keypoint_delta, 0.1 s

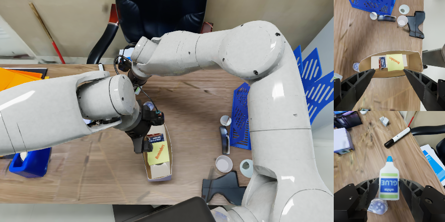R -139 692 438, -38 91 16, 39 -1 92, 45. L -52 581 193, 27 96 2, 7 1 -100, 68. Camera 770, 0 90 43, 100 0 0

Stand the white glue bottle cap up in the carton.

R541476461469468558432468476 L455465548512496516528490486
